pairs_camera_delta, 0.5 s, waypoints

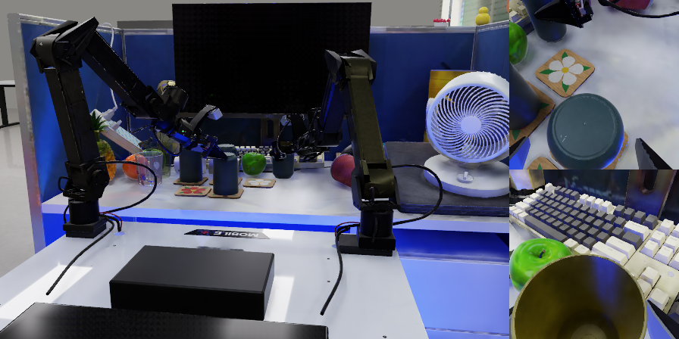R 90 -53 1436, -54 15 83, 82 -14 55, 87. L -100 -41 1239, 74 46 50, 45 21 -87, 80. Camera 362, 0 -97 -23

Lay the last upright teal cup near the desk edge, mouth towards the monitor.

R: position x=-2 y=+1 z=+4 rotation rx=-0.1 ry=+0.2 rz=+0.1 grip=-33 | L: position x=-24 y=-36 z=-22 rotation rx=+7.1 ry=+8.4 rz=+14.3 grip=+8
